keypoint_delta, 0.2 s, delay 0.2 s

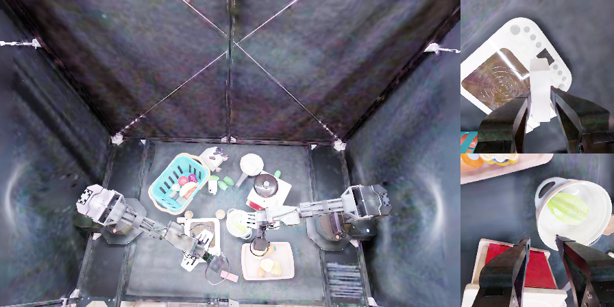R 120 1119 209, -17 99 2, -98 -17 11, 27. L -106 1113 102, 4 100 0, -54 2 -84, 20. Camera 1225, 1 90 44, 100 -2 0

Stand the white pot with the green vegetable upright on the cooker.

R500500500496500500505501500 L505491484507499516497500471
